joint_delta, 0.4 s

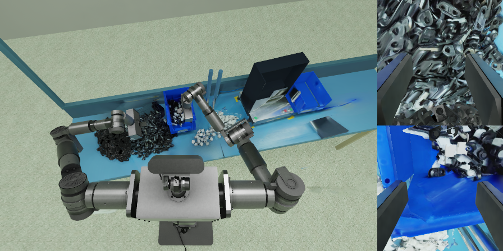R joints 163 -106 -123 -56 23 110 -60, 543 -16 202, 26 5 -97, 95 17 26, 46. L joints -142 -57 165 -127 -50 91 -5, 430 251 206, 20 -17 -96, -97 -18 -17, 35. Camera -121 -38 1332, 45 1 -89, 0 -100 -1

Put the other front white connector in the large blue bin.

R493496514498483500493499 L498504501499500497500501
